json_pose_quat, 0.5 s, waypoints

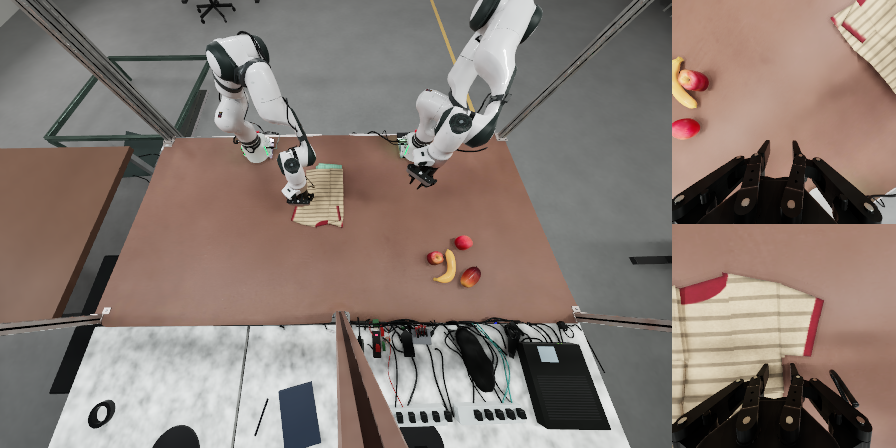R 357 -199 17, 1 -2 -100, -1 -100 2, 38. L 375 385 243, 0 1 -100, -70 -72 0, 39. Camera 877 -12 1040, -35 1 -94, 1 100 0
{"right": {"position": [0.357, -0.199, 0.017], "rotation": [0.009, 1.000, -0.006, 0.004], "gripper": 0.038}, "left": {"position": [0.375, 0.385, 0.243], "rotation": [0.002, -0.926, 0.376, 0.003], "gripper": 0.039}}

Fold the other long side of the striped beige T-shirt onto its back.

{"right": {"position": [0.353, -0.198, 0.019], "rotation": [0.005, 1.000, -0.007, 0.001]}, "left": {"rotation": [0.001, -0.926, 0.376, 0.003], "gripper": 0.038}}
